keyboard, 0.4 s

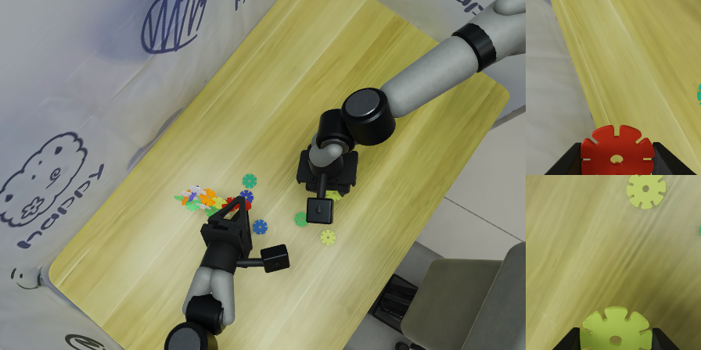R 140 751 117, 28 90 -34, -94 33 10, 32. L -36 708 79, 26 48 84, 13 84 -52, 31. Camera 875, 0 98 19, 100 0 0

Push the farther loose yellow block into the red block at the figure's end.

R> a19 r10 s4 e11 l3 x4 L> x31
